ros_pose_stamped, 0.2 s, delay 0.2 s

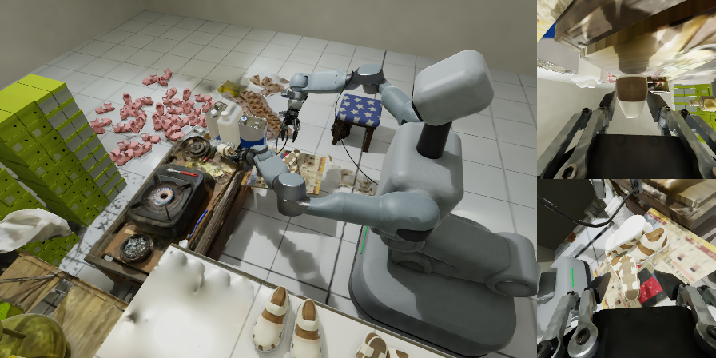R 531 -304 101, -8 70 -71, 83 -34 -43, 79. L 774 -124 78, 79 -33 -51, 38 92 -1, 48. Camera 220 738 1093, 24 -59 -77, -93 -37 0
right_pose: {position: {x: 0.5308, y: -0.3044, z: 0.1015}, orientation: {x: -0.806, y: -0.454, z: -0.146, w: 0.351}}
right_gripper: {position: 0.0786}
left_pose: {position: {x: 0.7737, y: -0.1245, z: 0.0779}, orientation: {x: 0.168, y: 0.852, z: -0.100, w: 0.486}}
left_gripper: {position: 0.0480}

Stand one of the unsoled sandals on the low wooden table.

right_pose: {position: {x: 0.5233, y: -0.3061, z: 0.0969}, orientation: {x: -0.802, y: -0.492, z: -0.121, w: 0.314}}
right_gripper: {position: 0.0792}
left_pose: {position: {x: 0.7741, y: -0.1255, z: 0.0799}, orientation: {x: 0.170, y: 0.850, z: -0.098, w: 0.488}}
left_gripper: {position: 0.0032}
